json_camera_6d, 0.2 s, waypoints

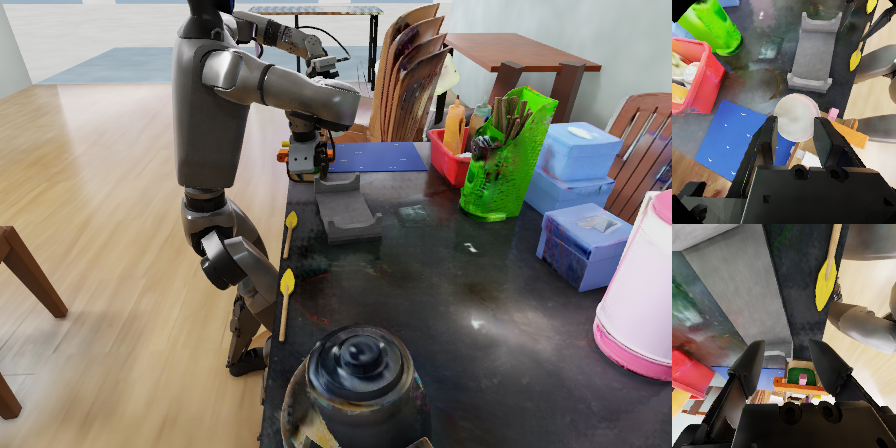R -51 -107 940, 13 73 67, -99 6 13, 47. L -15 -308 1088, 33 94 -6, -92 30 -26, 34. Camera 519, 0 -84 -54
{"right": {"position": [-0.051, -0.107, 0.940], "rotation": [-0.058, 0.680, -0.731, -0.990, 0.058, 0.132], "gripper": 0.047}, "left": {"position": [-0.015, -0.308, 1.088], "rotation": [0.224, -0.140, -0.965, -0.918, 0.301, -0.257], "gripper": 0.034}}

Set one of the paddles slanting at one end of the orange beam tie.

{"right": {"position": [-0.077, -0.081, 0.941], "rotation": [-0.056, 0.620, -0.783, -0.997, 0.007, 0.077], "gripper": 0.046}, "left": {"position": [-0.027, -0.325, 1.112], "rotation": [0.336, -0.136, -0.932, -0.871, 0.331, -0.362], "gripper": 0.000}}
